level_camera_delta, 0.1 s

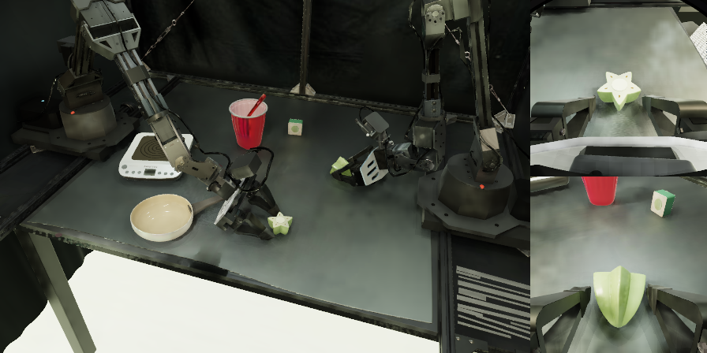R 186 597 828, -68 48 55, 64 1 77, 54. L 18 602 639, 83 51 -25, -29 1 -96, 54. Camera 617, 0 60 80, 100 0 0

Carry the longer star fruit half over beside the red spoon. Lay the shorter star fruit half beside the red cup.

R498497501501500501500 L508495498499499499500
